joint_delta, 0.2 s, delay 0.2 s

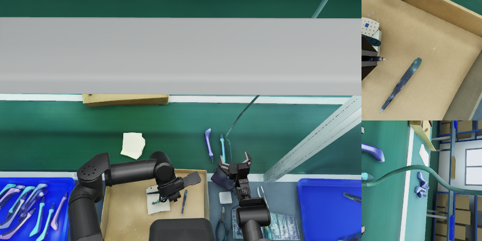R joints 18 -10 1 -108 -8 10 4, 462 -233 125, 95 13 -27, 14 -99 2, 107. L joints -65 24 -95 -97 108 73 46, 283 40 60, 0 0 -100, -91 -41 0, 7. Camera 67 -5 1356, 41 1 -91, 1 -100 0

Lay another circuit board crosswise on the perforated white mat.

L456533439423368502357493
